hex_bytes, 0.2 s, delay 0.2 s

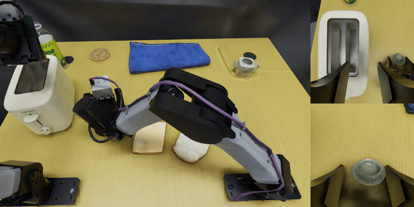R -185 538 393, -21 30 93, 98 0 22, 72. L -332 303 368, -18 65 74, 97 1 23, 49. Camera 557, 0 82 58, 100 0 0

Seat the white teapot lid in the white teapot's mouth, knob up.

7FF8017FC8077F27FD61E8068028058008008006D1
